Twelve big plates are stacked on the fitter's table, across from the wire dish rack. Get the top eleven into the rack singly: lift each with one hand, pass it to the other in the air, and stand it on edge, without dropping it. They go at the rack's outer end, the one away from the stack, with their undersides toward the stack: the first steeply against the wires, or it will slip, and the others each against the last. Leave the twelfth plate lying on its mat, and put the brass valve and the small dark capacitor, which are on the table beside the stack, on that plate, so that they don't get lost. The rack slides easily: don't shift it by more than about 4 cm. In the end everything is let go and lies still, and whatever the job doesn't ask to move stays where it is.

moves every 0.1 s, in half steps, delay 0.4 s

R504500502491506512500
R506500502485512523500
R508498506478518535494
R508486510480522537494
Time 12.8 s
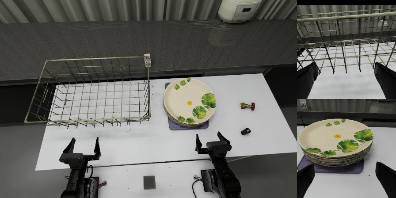C562 R573687297492533594600497509100 L430678289497515599600509502100

R507470518486524539494
R505454524492524538500
R505452530492526538495
R503454532492526538500
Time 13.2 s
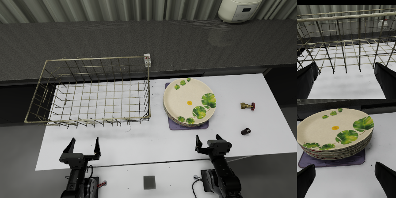C562 R574693295494548588599511500094 L430678289497515599600509502100

R502456536492526538495
R502458538492528536500
R500462540492530536500
R500464542492530534500
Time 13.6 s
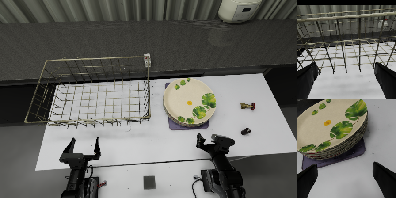C562 R574692297496558581594529484088 L430678289497515599600509502100

R498468544493530532494
R498468546493530530494
R496472548493530530494
R494474550493530528500
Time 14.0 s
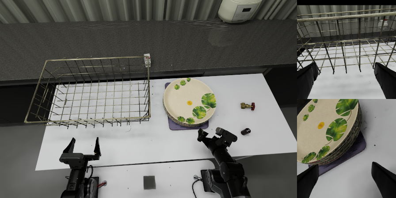C562 R574692299496567574582545464085 L430678289497515599600509502100

R490478552493528528495
R490480552493528528500
R486482551493528528495
R484484551493530528500
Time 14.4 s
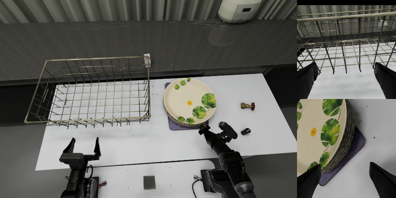C562 R573693303497575567564553444077 L430678289497515599600509502100

R480486549493530528500
R480486545495526524500
R482482539499520520500
R482480533501516516494
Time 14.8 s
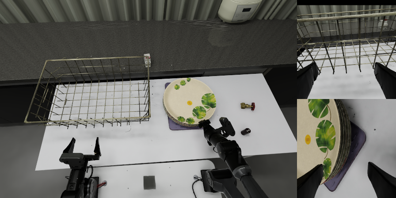C562 R572695308497581558545553428071 L430678289497515599600509502100

R483480531501514514494
R483480529501512512500
R483478529503512512500
R481478527503512512500
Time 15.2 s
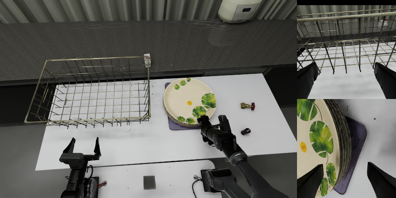C562 R569698311495585552527551418068 L430678289497515599600509502100

R485476525506508508500
R491474524508502504500
R495472522508500502500
R495470522510498500500
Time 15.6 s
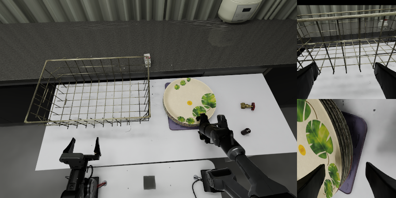C562 R567699313494587549517549415065 L430678289497515599600509502100

R495470522510496500500
R497472520510496498500
R497476516508496498500
R500484510506498500500
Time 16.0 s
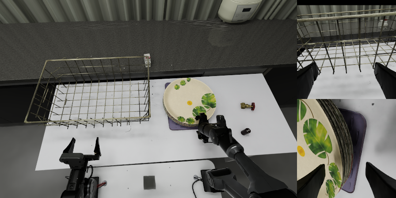C562 R566700313493588548514548414065 L430678289497515599600509502100

R502488506
R500492502
R500496500
hold
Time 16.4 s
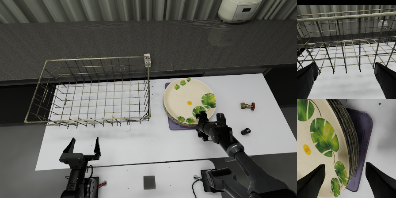C562 R566697315493586550515551415065 L430678289497515599600509502100

hold
hold
hold
R502520500500502500492 L506484498500504506500
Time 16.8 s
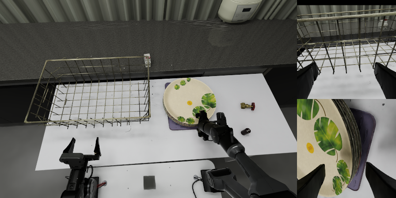C562 R566696316492585551516552416065 L430678289497515599600509502100

R504538498502502500492 L512468499499506512500
R504550500502502500490 L516452499499510516500
R504556500502502500494 L520432499501512516500
R502552502 L522426499503514514495
R502548504 L524428501501514514495
R502538502 L524430503501514514495
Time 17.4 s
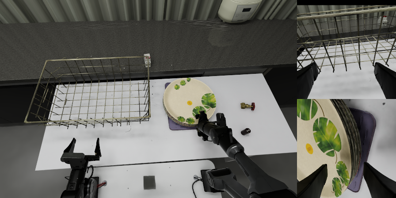C562 R566700316492585552515553417055 L431678288499517599599515499100

R502530502502498500500 L526430505499514514500
R505532482 L526432505501514514500
R508538462 L526432507501514512500
R508532448500500500500 L524434509501514512495
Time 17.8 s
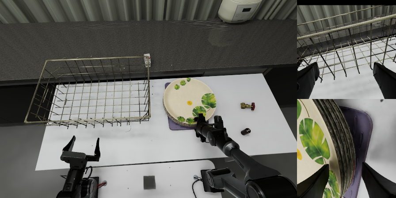C562 R566706317492584554514554417053 L434670288504518598596525492095

R511526438500500500500 L524434509500514510495
R511526428500498500500 L524434511500514510500
R509526426500498500500 L527436513500514510500
R507522438504498500487 L527436515502516510500
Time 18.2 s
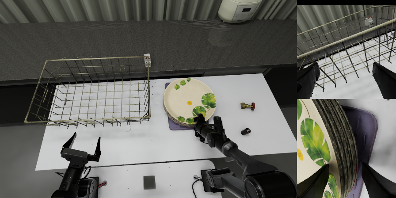C562 R566707317492580560513561422053 L437663289510520598592535484091

R504522450506496500486 L527436515502516510500
R504522462508496500477 L527436517502516510494
R501522470508496500483 L529438517502516510494
R501508480508496500477 L529438519502516508495
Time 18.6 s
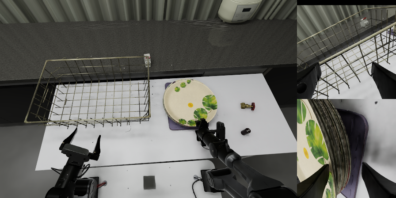C562 R567704312491572569511569429047 L440657291515522596587543477089

R498496490508498500484 L529440521502516508500
R498496490502498498488 L529440523502516508500
R501498488498498498495 L529442523502516510500
R501500488496498498494 L527442525504516510495
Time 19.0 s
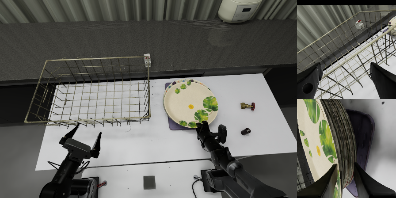C562 R567701313489561578510579439017 L444651293520525595581550470083

R499502488494496498495 L527444525504516510495
R496486492502496498500 L527444527504518510500
R498470492508496498500 L529444527504518508500
R498450510512500503497 L527448523504516504500
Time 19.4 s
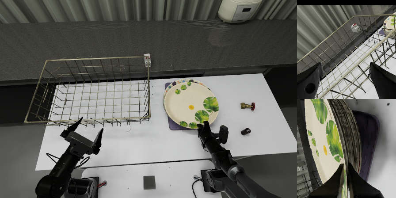C562 R567698312489559580509581442004 L447645297526527593574556463080

R497438526512504507498 L525450521504514502500
R496424540516506511498 L525454519502514500500
R496432538518504509498 L521460513502510498500
R492414544524504511498 L521460513502510496494
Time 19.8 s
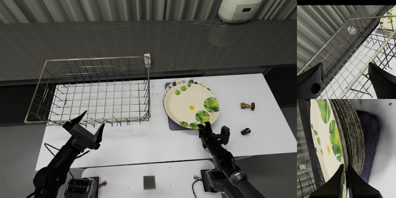C562 R567694311488556582508583444002 L450641301531530590565563457078

R488394549527504513498 L523458515504510496494
R485378555531504515498 L525456517504512500500
R486396547529502513498 L524460511504510496500
R480396543528498511498 L526460511504510496500
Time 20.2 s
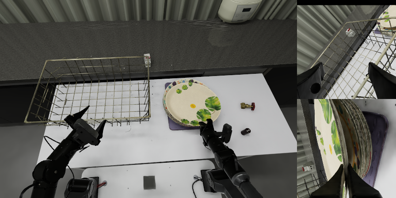C562 R568689313489557581504582443002 L452639303534531589559566454075

R474390543528494511498 L528460511502512498500
R470376547529494513498 L527456515504514498500
R476392541528494511498 L522460511504510498500
R468394539526490509498 L524462511504512498500
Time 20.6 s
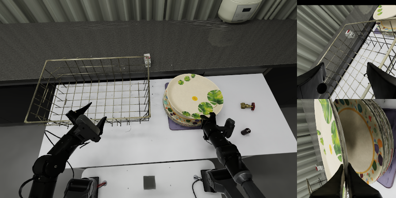C562 R567679318489552585497585448002 L454637306536532588555569452073

R460394538524486507498 L525458513504510496500
R452386542524482507498 L529458513504514498500
R464400536524486505498 L526460509502510496500
R460404536524484503498 L526460509504512496494
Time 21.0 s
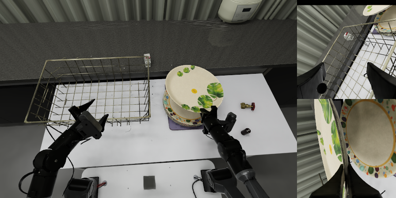C562 R564668322485547587493587452002 L456635309538533586550571450073

R452404538522480503498 L530460509504512496494
R444398541520478501498 L532458511504514498500
R458410536520484501498 L528460507502512494500
R454416536518484501498 L528462505504512496500
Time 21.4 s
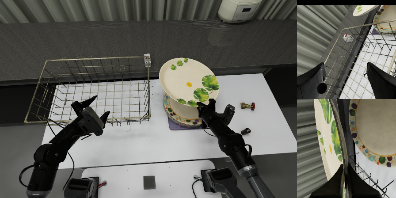C562 R557658326476545586495588453002 L458634311540535585544573449070

R446420536516482501498 L532462507504512496500
R432416537514476501498 L534456510504514496500
R449426530514484503498 L528458505504512494500
R447430530514482503498 L528460503504512496495
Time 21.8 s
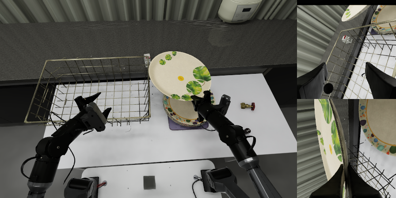C562 R548650330465543583501589454002 L460634315543537582539575446067

R436430533514480503498 L532460505504512496495
R422426536514474501498 L536456508506514496500
R445434527514482505498 L530460501504512496500
R443438525514482505498 L528460501506512496500
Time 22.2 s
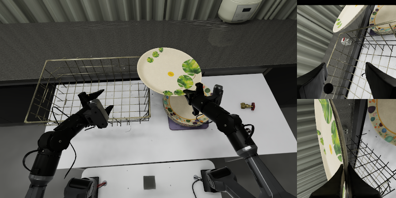C562 R539645333455545577509588454002 L462633317545538581533577445065

R433438527512478507498 L532458503506514496500
R419436530510474504498 L536458506506514498500
R411438528510472506498 L538456504504516496500
R409442526508472506498 L538456504504516496500
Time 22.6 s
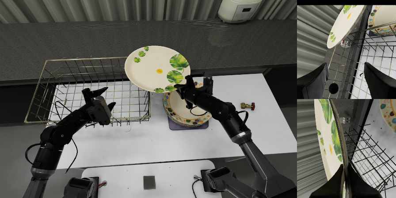C562 R529642338446547570518587454002 L465632320547539579529578444063

R413444522508472508498 L536458502506514498500
R435442513510480510498 L532458495506512494500
R446444509509484512498 L530458493506510494494
R450442508509486512498 L526456495506510494494
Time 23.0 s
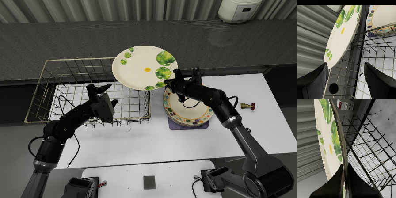C562 R516641343437551558528585456002 L468632323550541576521580444063

R450440506509488512498 L524456495506510492500
R456440502509488514498 L522458493506508492500
R462438498511490515498 L523458489504508490500
R468434497511492515498 L523456489504508490500
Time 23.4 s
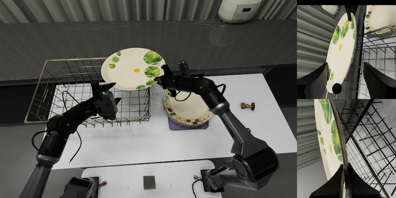C562 R507643347432554549535583456002 L471631324552542575516581443058

R470432495511494517498 L521454489504508490500
R470430493511494517498 L521456487504508490500
R470430493511494517498 L521456485504508490500
R470432493511494517498 L523456485505506488500
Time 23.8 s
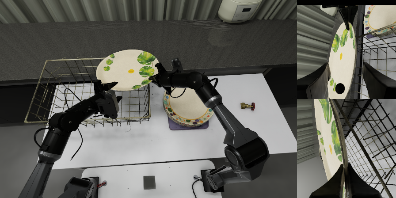C562 R502645349430556544538582457002 L472632326552542574514582444058

R476432491511496517498 L521456485503506488500
R483432487509498516498 L519456485503506488500
R487430487509498516498 L515456487503504488500
R489430485509498516498 L515458485503504488500
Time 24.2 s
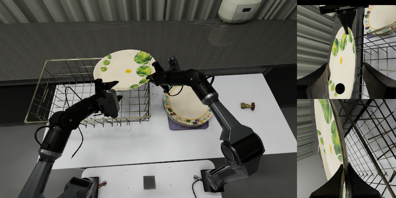C562 R499645350428556541540581458002 L473632326553543573512582444058

R489432487511500517498 L515458485503504488500
R491432488511500517498 L513464487503504488500
R492434490511500515498 L509474488502502490500
R494444492511502513498 L504484490502500494500
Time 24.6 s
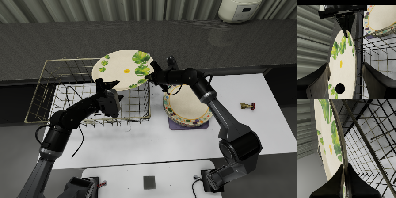C562 R498645350428557540540581458002 L474630326554542573511582444058

R496462496508502508498 L500490494
R498484500 L500496498
hold
R500506502
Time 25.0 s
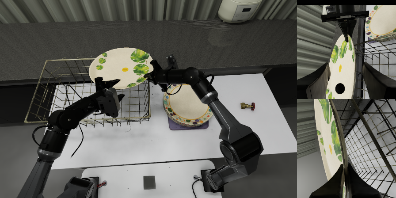C562 R497639349425551541536585460002 L475627325557539573514582445058

R500506502
R502506502
R502506502
R500506502
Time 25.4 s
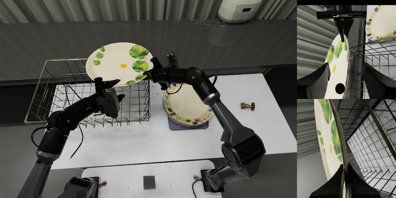C562 R496636348424549543534586462002 L475626324557539573515582445058

R500506502
R502504502
R500504502
R500504500
R500504500 L517512523502500500485
R500504500 L534526544504500498485
R500504500 L540534554504500498493
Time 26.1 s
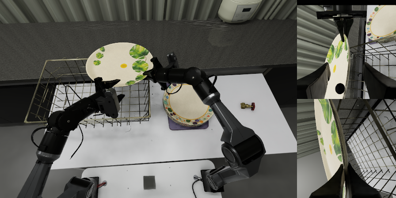C562 R496636348424549543534586462002 L475626324557539573515582445058

L539544558502500500489
L542542554502500500489
L532532542502500500485
L521522529502500500489
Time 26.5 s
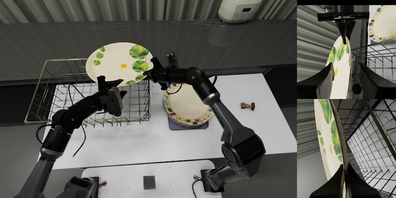C562 R496636348424549543534586462002 L479628329557536574516584447043

L509512514502500500485
L506506504502502502489
L502502500502502502495
L502504498
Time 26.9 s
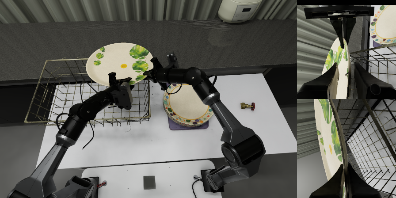C562 R497636348424549543534586462002 L485633336557535574516584448024

L502504498
L500504500
L500504500500500502487
L500504500498500500487
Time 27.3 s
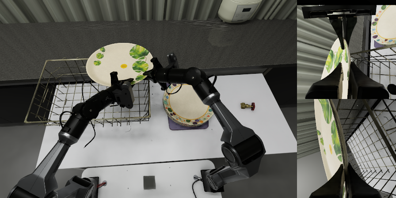C562 R497636348424549543534586462002 L485634337557534575516584449013

hold
hold
hold
R500500498500498500520
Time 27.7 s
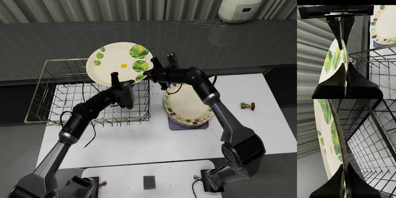C562 R497636349424549543534586462002 L486634337557535574515584448004

R500500498500498500520
R500500498500498498513
R502504498 L496488498506502502498
R502504498 L496486498508502504498
R502506498 L498488498508502504498
R502506498 L500488498
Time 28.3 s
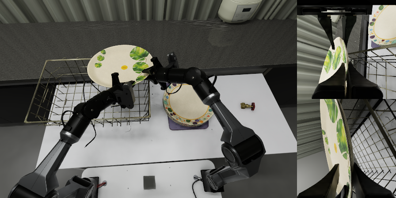C562 R496636349424548543533586462021 L486636337557537573517582446004

R525492487500500498505 L498488498
R547478474500500498505 L498490498
R543482476 L498490498
R547484474 L474478495497490488498
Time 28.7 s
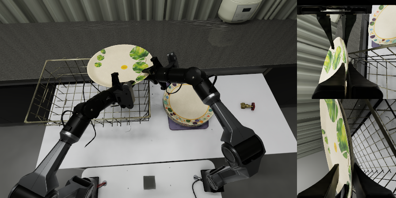C562 R496635349424548543533586462021 L486636337557537573516583447004

R553488470 L448466492491482476498
R543496478494500500500 L452472494491484476498
R541524478490506496506 L444472495489482471498
R541556478486514493506 L440474497485482469498
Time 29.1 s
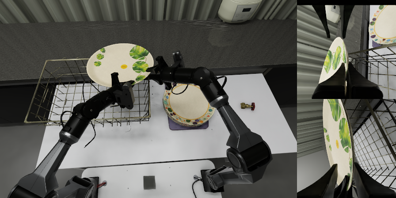C562 R502629345424547544533587465025 L485634337557535574516584448004

R537564484484514493500 L452480496485486471498
R542568492484518491500 L448474496487484469498
R548570492486522489500 L442468497488484465498
R544564494486520491500 L452472498489486467498
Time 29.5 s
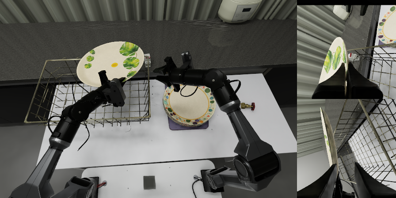C562 R510629339425549545534586463031 L475627336553530579532579448004

R546568494486520491500 L450466498490486465498
R550574492486520489500 L446460498492486464498
R544568496486518491500 L456466496492490466498
R548572494486520489506 L450464496492488464498
